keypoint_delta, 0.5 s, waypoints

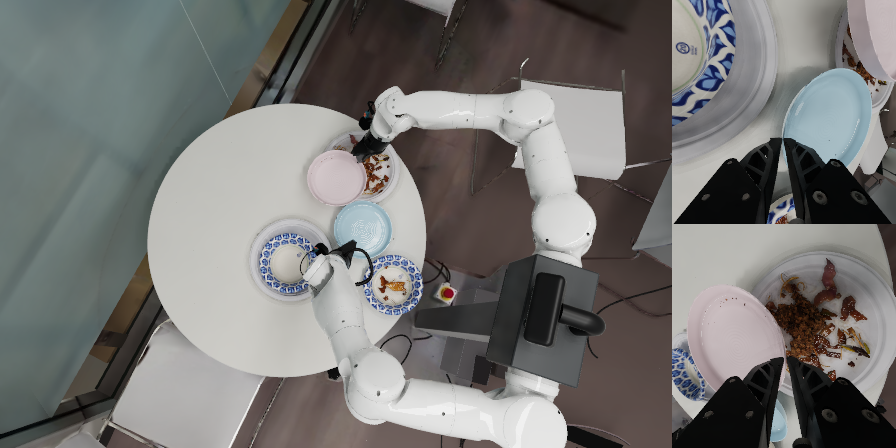R 77 1247 483, -30 93 -19, 80 36 49, 2. L 20 1292 202, 17 91 37, 60 -40 69, 1. Camera 1346, 0 98 22, 100 0 0

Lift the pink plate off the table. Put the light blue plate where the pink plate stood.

R500500500504501502497498498 L507522485506506480512502486
